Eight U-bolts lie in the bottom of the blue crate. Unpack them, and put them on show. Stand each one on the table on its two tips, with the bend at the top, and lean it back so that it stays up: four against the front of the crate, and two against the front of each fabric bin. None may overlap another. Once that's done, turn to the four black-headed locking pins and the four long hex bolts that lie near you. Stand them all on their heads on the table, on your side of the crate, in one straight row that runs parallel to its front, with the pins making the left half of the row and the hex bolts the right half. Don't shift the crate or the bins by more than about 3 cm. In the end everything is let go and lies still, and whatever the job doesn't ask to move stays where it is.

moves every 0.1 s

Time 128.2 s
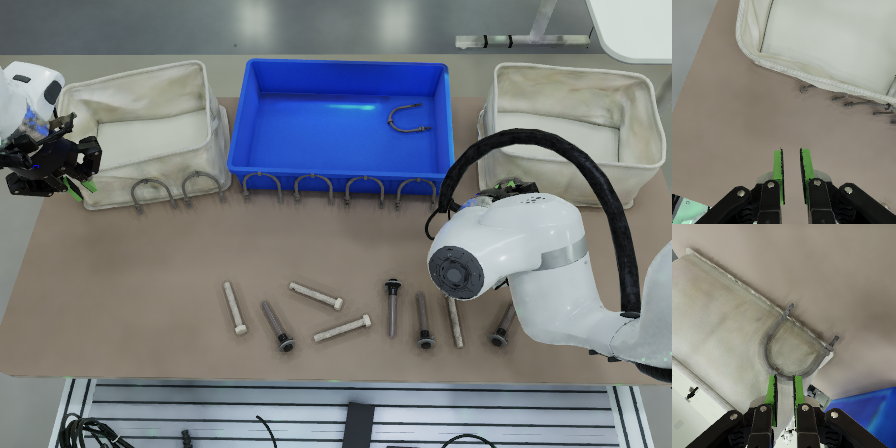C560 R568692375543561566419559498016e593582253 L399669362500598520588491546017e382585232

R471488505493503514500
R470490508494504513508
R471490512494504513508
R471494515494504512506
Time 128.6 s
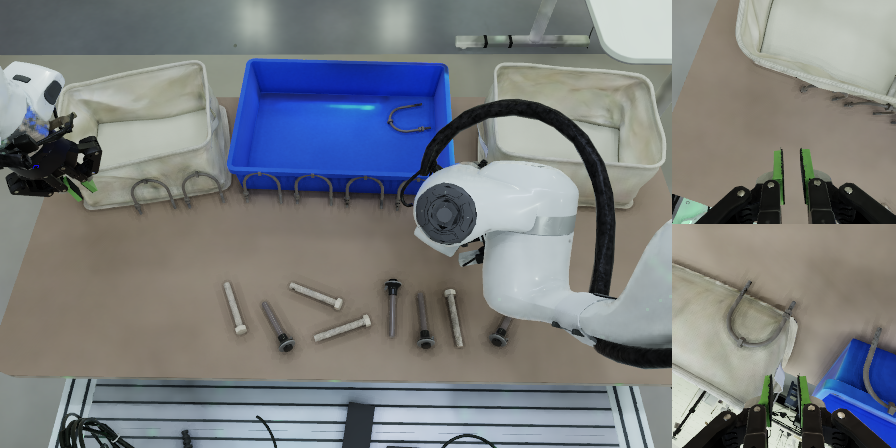C560 R556688378534574558409542499025e593583256 L399669362500598520588491546017e382585232

R471495517494504512500
R474497520494505511500
R473498521495505510500
R476501523495506509500
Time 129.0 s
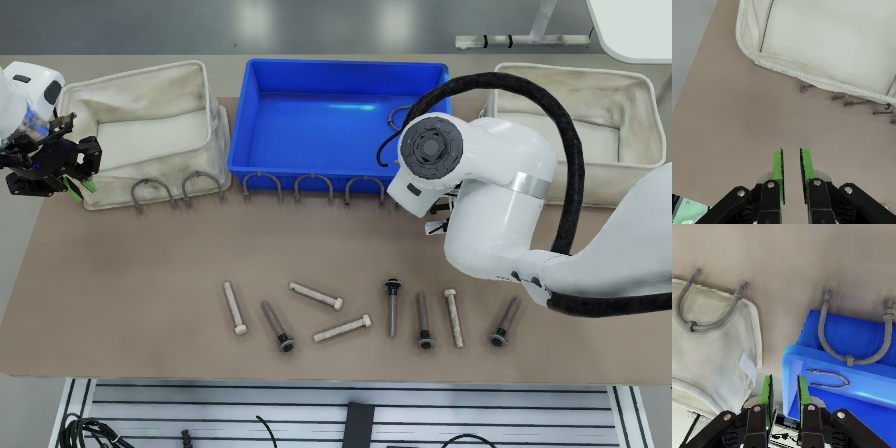C560 R544687386525583550404527504024e592584266 L399669362500598520588491546017e382585232

R476502524496506509500
R478504527497506508500
R480505527497505508500
R482507527498506507500
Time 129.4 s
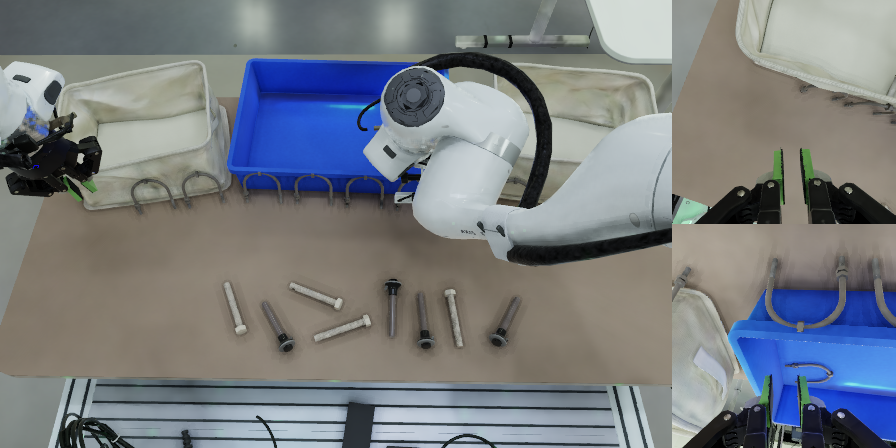C560 R535689397518588544402515511024e589589279 L399669362500598520588491546017e382585232

R483508528498506507500
R485510529499506506500
R485511530499506506500
R488511530499507505500
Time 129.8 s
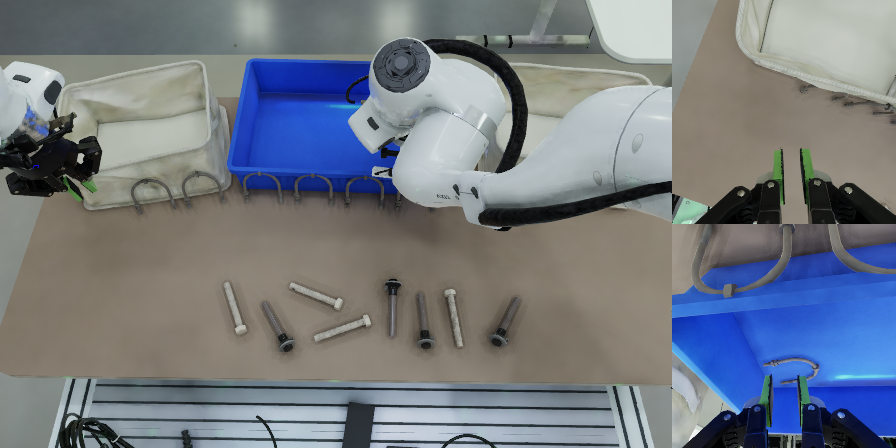C560 R529694409514590541402506520024e587596291 L399669362500598520588491546017e382585232

R488511530499507505500
R490511531500506504500
R492512531500505504500
R494512528500503502500
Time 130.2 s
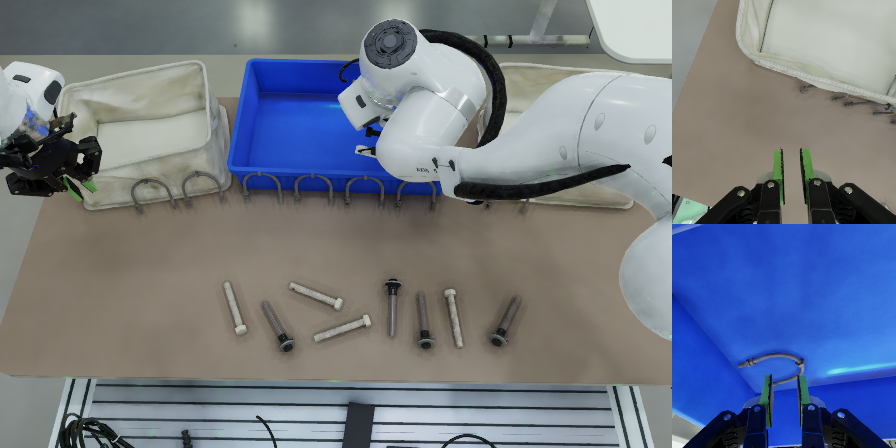C560 R525700421511591539404500528024e584605301 L399669362500598520588491546017e382585232

R495509524
R496506519
R498502511
R500502510
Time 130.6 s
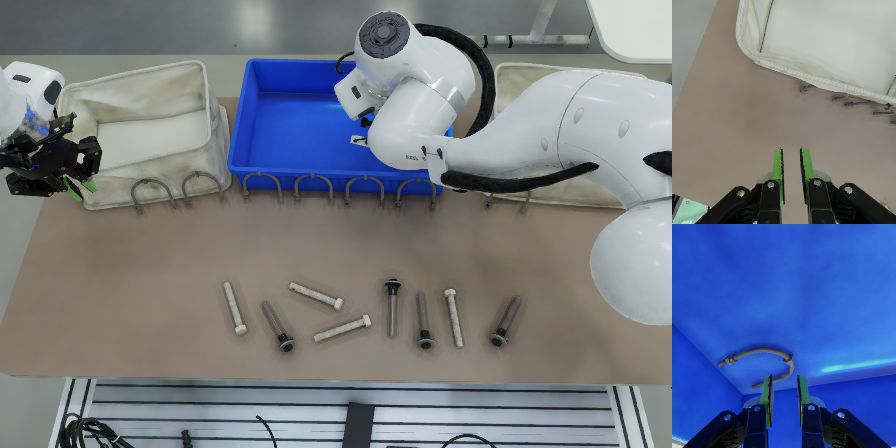C560 R524703428511592539404500529024e582611307 L399669362500598520588491546017e382585232

R500502509
R500503511
R499502510
R499501508
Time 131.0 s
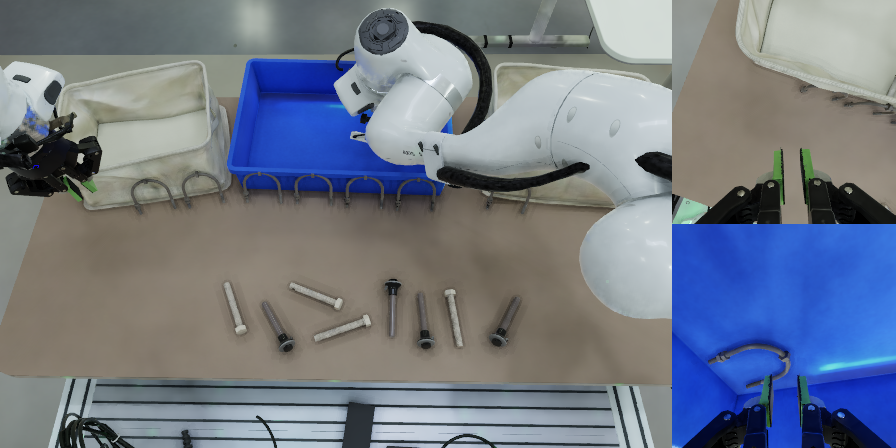C560 R524704431511592539404499529024e581614309 L399669362500598520588491546017e382585232

R499501507
R500502507
R500501508
R500499505
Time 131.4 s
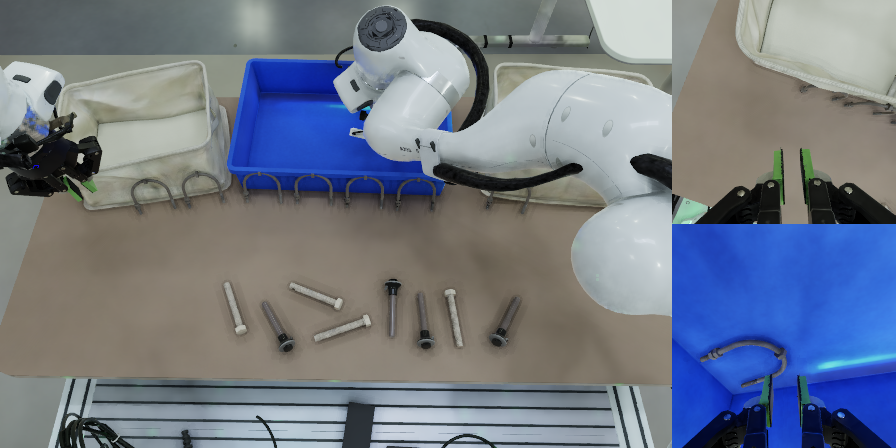C560 R523705434511591539404500529024e581616311 L399669362500598520588491546017e382585232

R500499502
hold
hold
hold
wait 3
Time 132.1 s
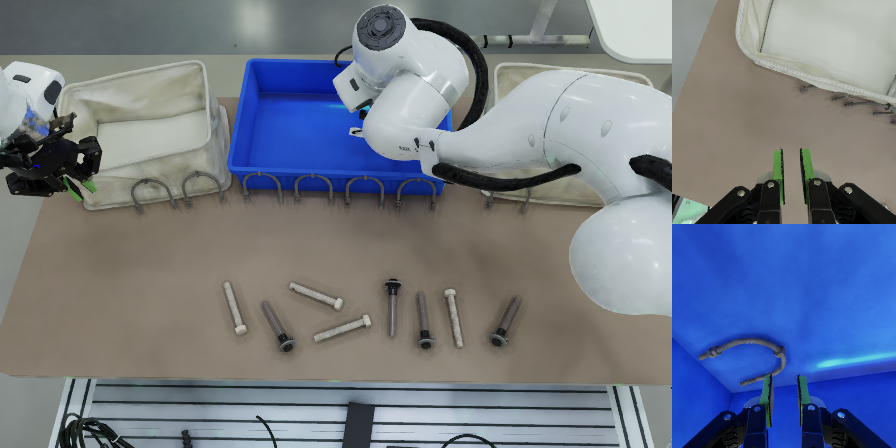C560 R523705434511591539404500528024e580617311 L399669362500598520588491546017e382585232

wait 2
R501505501
R501510502
R501513503
R500508502
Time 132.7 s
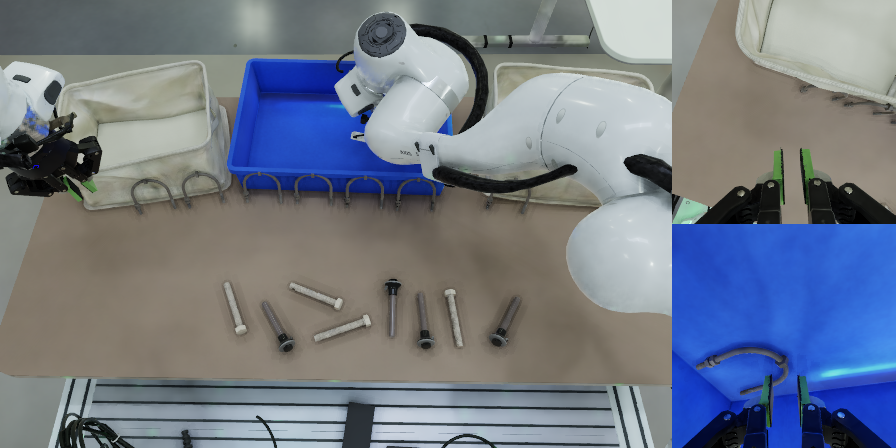C560 R524708434512591539404500528024e580618312 L399669362500598520588491546017e382585232

R500505503
R500505503
R500506504
R499506503
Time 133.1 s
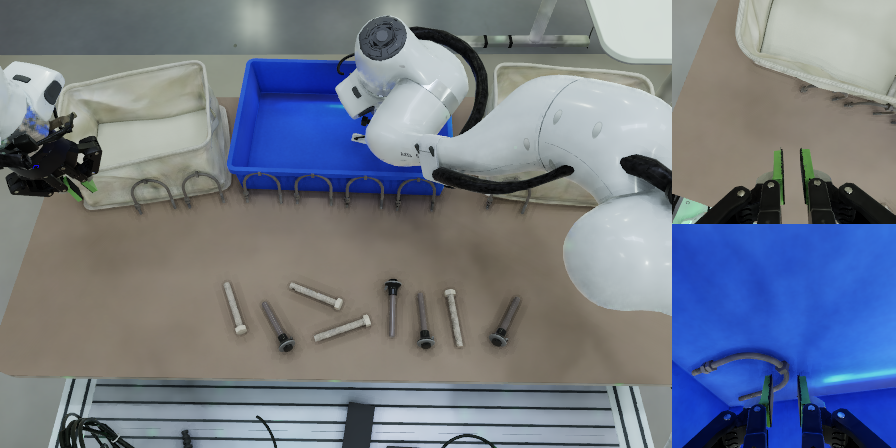C560 R524710435512591539404500528024e580619313 L399669362500598520588491546017e382585232

R499505502
R499505501500501500475
R500504502500501500475
R499502502500500500478
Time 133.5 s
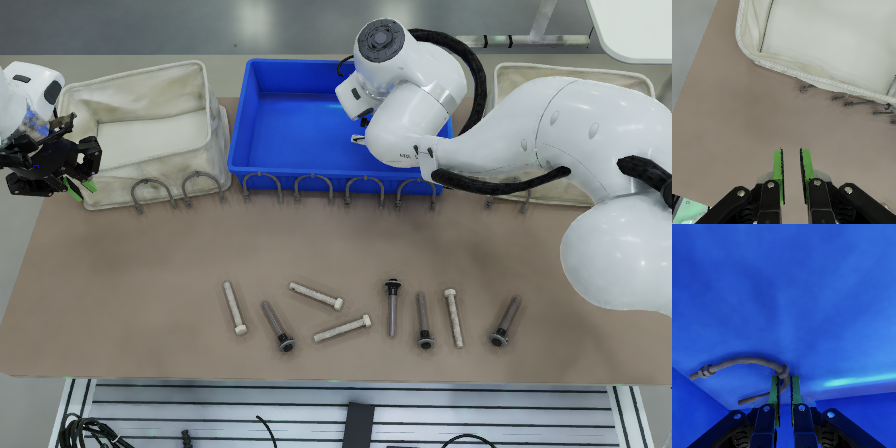C560 R525711435512591539404500529009e580620313 L399669362500598520588491546017e382585232

R499502501500500500488
R499502501500500500493
R499502501500500500493
R499502501500500501493
R499502501
R499502501
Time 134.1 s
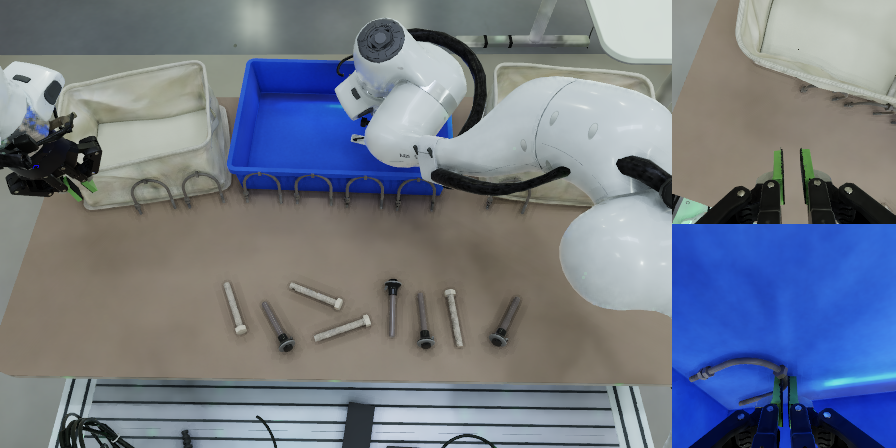C560 R525712435512591539404500529007e580620313 L399669362500598520588491546017e382585232

R499502500
R499502500
R499492500
R499481500
R499466497503507501493
R500457492506514501493
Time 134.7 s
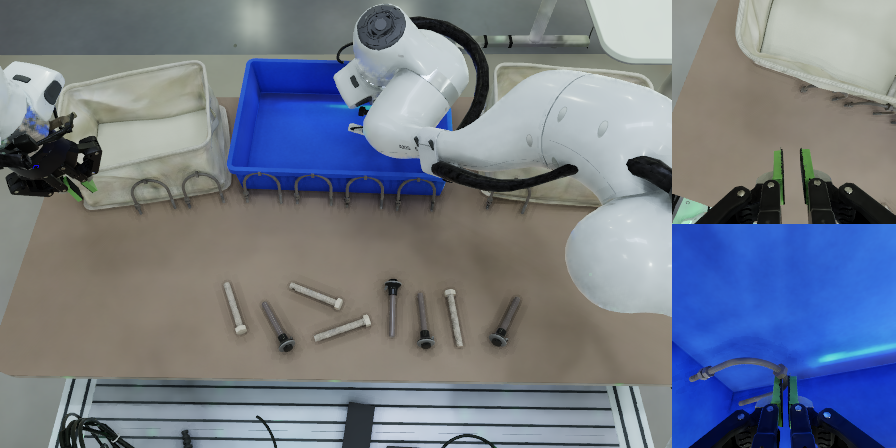C560 R524702435513590541407497535007e580617311 L399669362500598520588491546017e382585232

R500458485509516501493
R503463483510516502493
R509466480510516503493
R510466478510516504493
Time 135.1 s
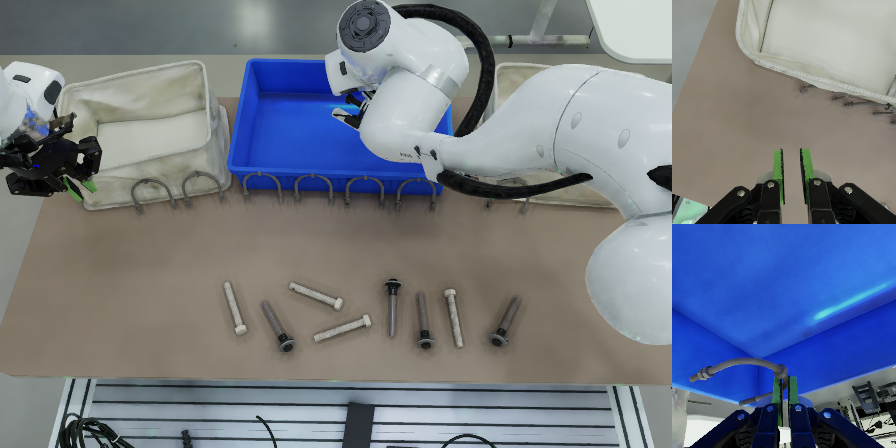C560 R525687429520585549418487556007e579606301 L399669362500598520588491546017e382585232

R512470476510515504493
R513473476510513503493
R514478476509513503493
R514478475509513504493
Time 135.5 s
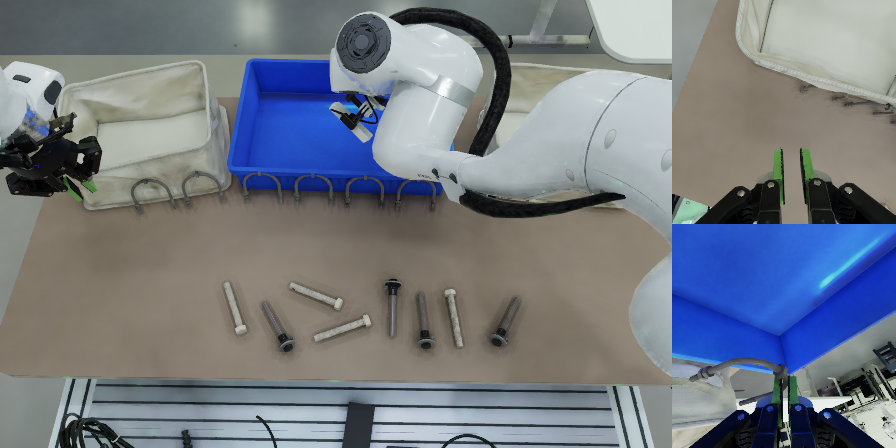C560 R530676420526579556432474569007e581597290 L399669362500598520588491546017e382585232

R517480473510512504493
R518481473510512505493
R519484472510512505493
R520485473510512505493
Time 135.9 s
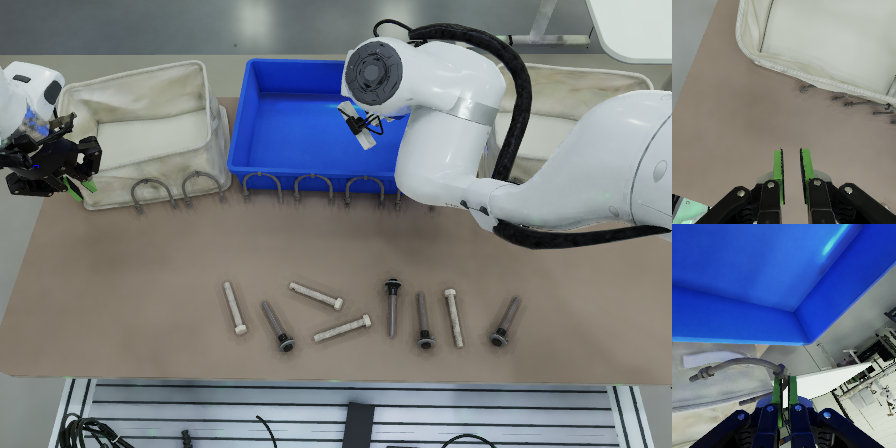C560 R537669409530573561448459575007e585589278 L399669362500598520588491546017e382585232

R522488472510512505493
R522489472510511506493
R523490473510511506493
R524493473510511506493
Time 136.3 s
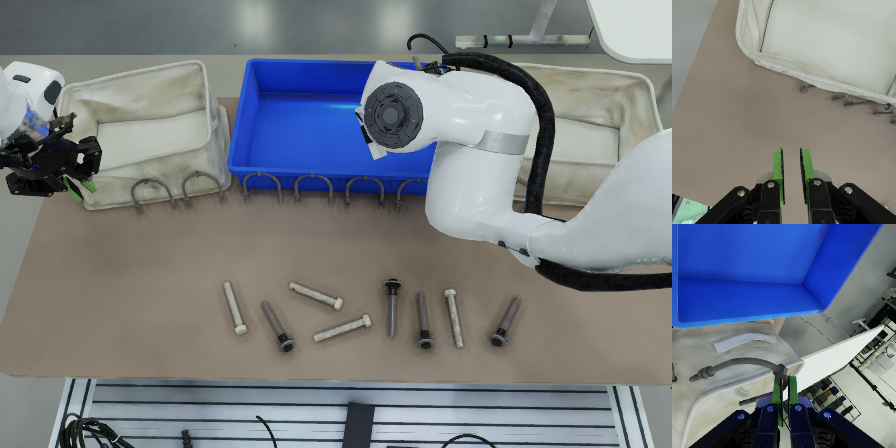C560 R544665400534568565463446576007e590585267 L399669362500598520588491546017e382585232

R525496473510510506493
R526497474511510506493
R527499475511510507493
R527501476510510507493
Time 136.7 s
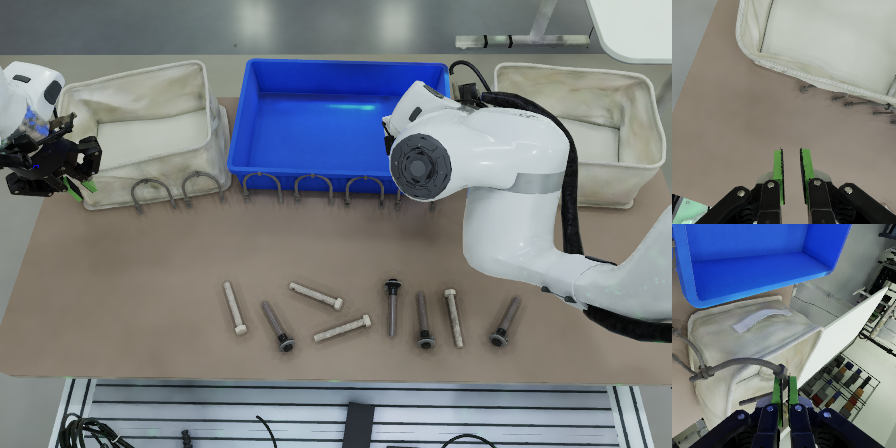C560 R556665388539561569483430570007e596582255 L399669362500598520588491546017e382585232

R527503477510509507493
R528504478511509507493
R529507479511509508493
R529508480511509508493
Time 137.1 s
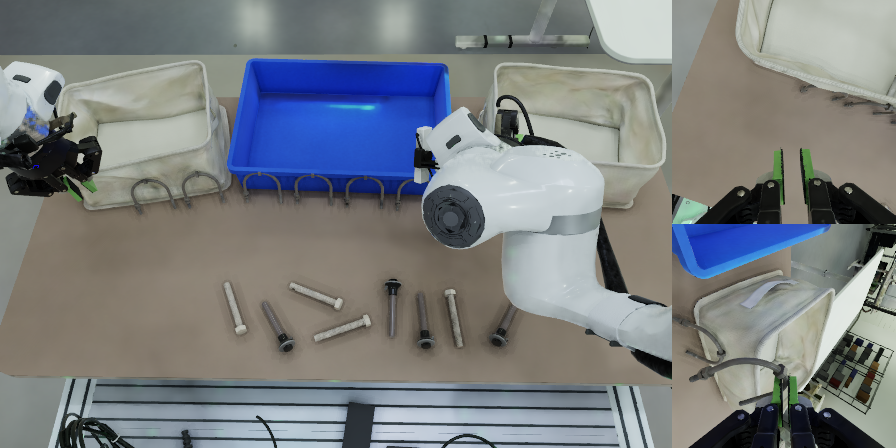C560 R566667381542555572499421561007e599582246 L399669362500598520588491546017e382585232

R529510483510508508493
R529512484511508508493
R529514486511508508493
R528515487511508508493
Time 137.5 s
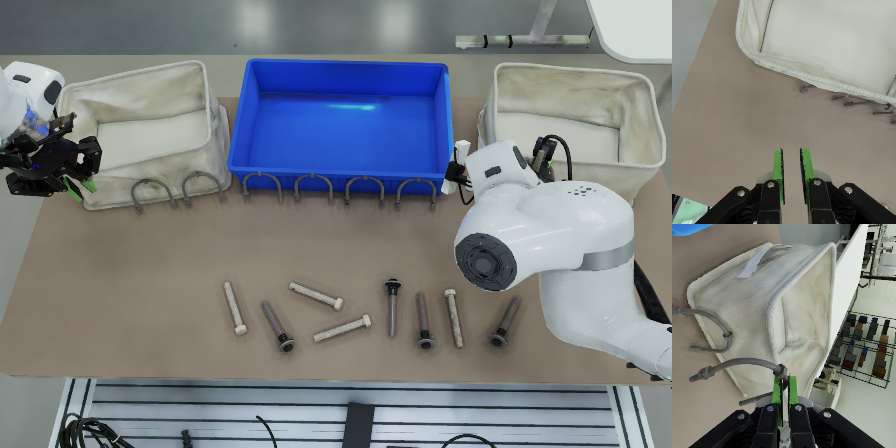C560 R579673374545549575519413546007e602582239 L399669362500598520588491546017e382585232

R528516489511507509493
R528517491511507508493
R528520492511507508493
R526520494511507509493
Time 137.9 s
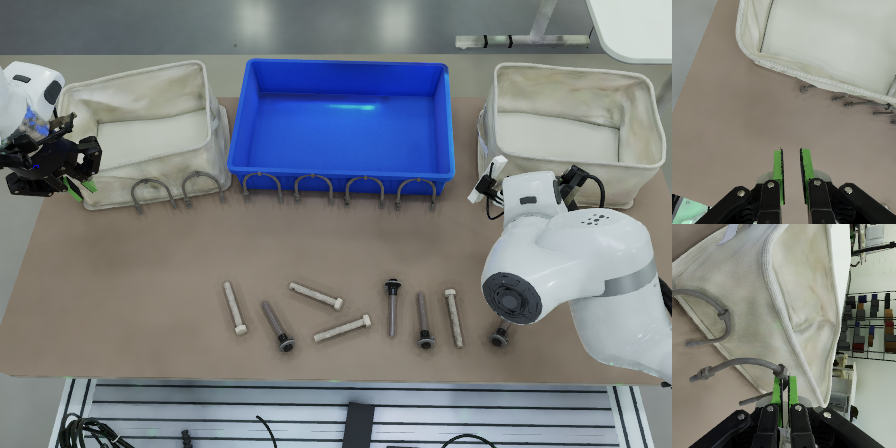C560 R590681370547543577535411529007e602582238 L399669362500598520588491546017e382585232

R524520497510506508493
R520517499508505506493
R515513500507504505493
R508506500504502503493
